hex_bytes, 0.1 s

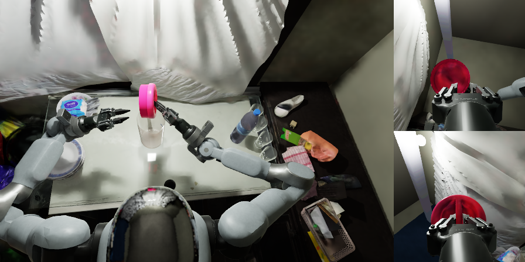R -50 746 469, -79 -37 49, 7 74 67, 17. L -148 772 419, 91 -41 10, 3 -17 -98, 32. Camera 1165, 14 89 43, 99 -15 0

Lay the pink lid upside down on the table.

8008097FC800800800FFF7FF81F8127F980D7F9ADC
